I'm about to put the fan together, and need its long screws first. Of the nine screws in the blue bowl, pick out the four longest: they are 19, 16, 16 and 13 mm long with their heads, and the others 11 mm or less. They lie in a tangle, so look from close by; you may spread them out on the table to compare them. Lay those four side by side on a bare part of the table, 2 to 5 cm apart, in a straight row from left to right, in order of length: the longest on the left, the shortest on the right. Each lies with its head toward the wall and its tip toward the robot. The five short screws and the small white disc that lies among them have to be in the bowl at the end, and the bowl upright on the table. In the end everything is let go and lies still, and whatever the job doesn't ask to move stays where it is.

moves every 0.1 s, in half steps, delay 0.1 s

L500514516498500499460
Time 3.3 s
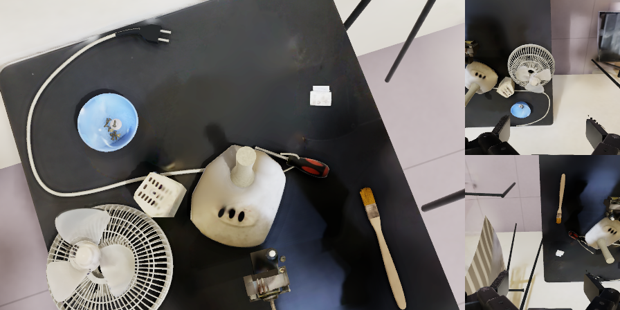C577 R586639260488588546404501474088 L449641220488588545404500473088

L500528535496500500460
L501556570490500497460
L500572591488500497460
L500592614484500495460
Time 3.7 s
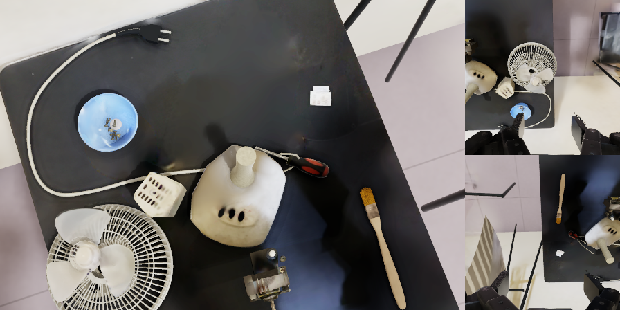C577 R586639260488588546404501474088 L449647228489590542404500473053

L501598621483502497470
L501600628484502495479
L499600627484502495494
L499600627484500495500
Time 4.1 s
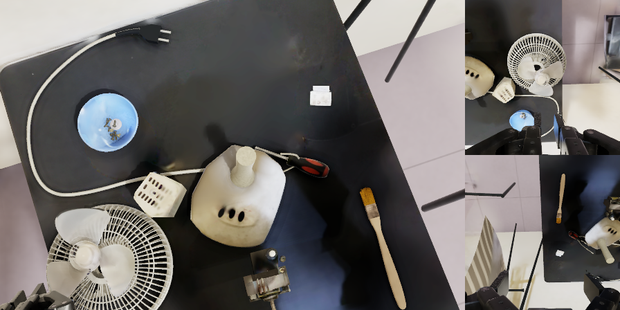C577 R586639260488588546404501474088 L449665250491594533403500474018

L499600627483500497500
L501600628484500495500
L500600630484500495500
L501602628484500495500
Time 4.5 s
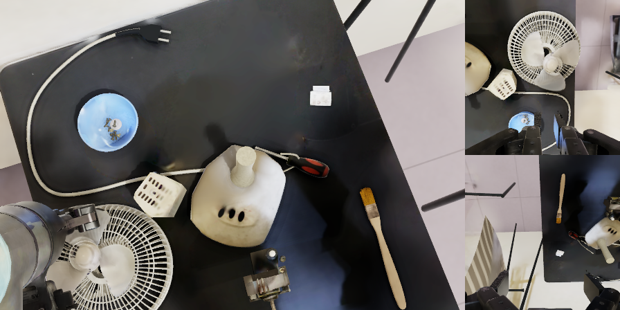C577 R586639260488588546404501474088 L449681271493597524403500474018

L499600627483500497500
L502602624484500495500
L500602623484502495500
L500606618484502495500
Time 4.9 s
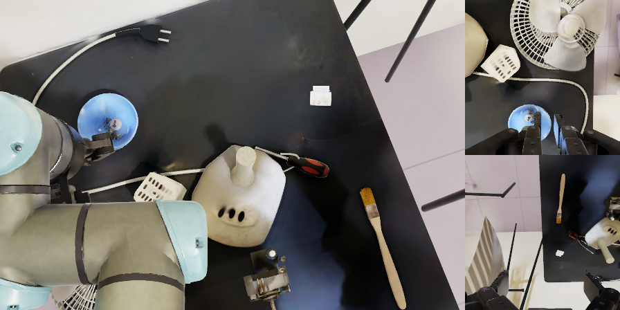C577 R586639260488588546404501474088 L449701297496599513403500474018

L498606617484502495500
L501600605486500496500
L500590595488500497500
L502568568491500499500
